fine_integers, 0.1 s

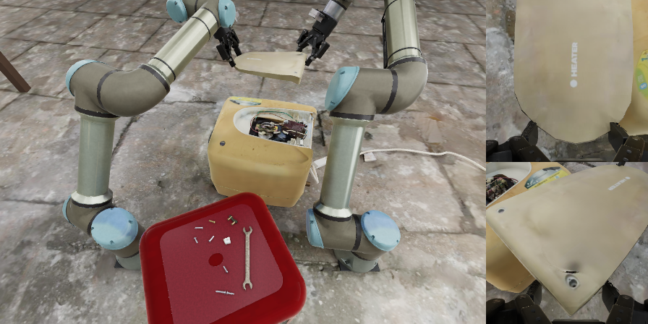R 652 -226 385, -27 50 -82, 88 47 -1, 71. L 666 41 374, -14 -45 -88, -96 28 1, 81. Camera -271 1 888, 61 1 -79, 1 -100 -1
65222,-22603,38544,-13326,-22187,-4094,7089,66551,4142,37383,16288,-21791,3983,8071

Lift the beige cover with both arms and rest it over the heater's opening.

63831,-22317,38899,-13243,-22214,-4096,7020,64791,3754,37999,16315,-21722,4071,8045
